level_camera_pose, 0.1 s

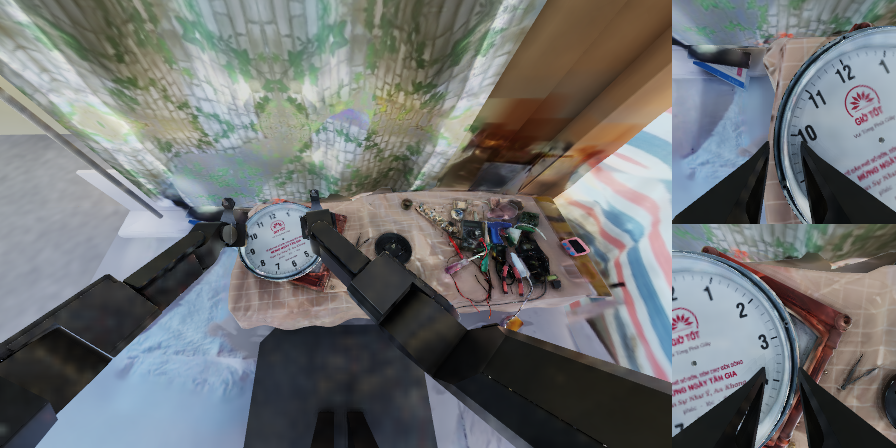R -50 613 341, -7 92 38, 98 0 17, 36. L -303 620 318, -1 90 43, 100 0 2, 35. Base. Camera 700, 1 86 51, 100 -1 0
R488653335493592538598500517036 L424655330499590543600500502035 B500500500

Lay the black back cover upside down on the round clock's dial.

R491644336492592539598501518037 L425648327497594534600501507036 B500500501
